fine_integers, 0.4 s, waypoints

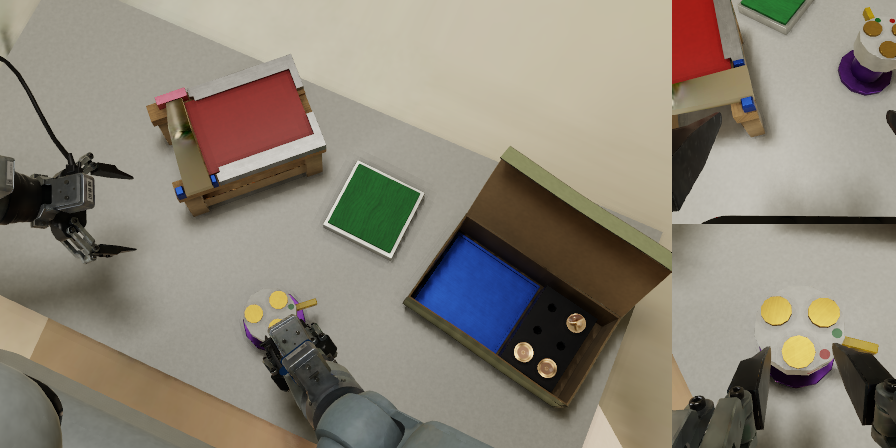R 244 -47 151, 31 52 -79, 86 -50 1, 43. L 299 197 236, 36 -62 -70, -87 -50 0, 101. Camera 140 -180 1380, 22 10 -97, 41 -91 0
24360,-4705,15109,-23449,-13548,-8042,4272,29887,19659,23581,22364,-12919,9401,10073

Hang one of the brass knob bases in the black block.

24407,-4544,15205,-23428,-13446,-8066,4402,30029,19918,23456,22443,-12945,9408,10140
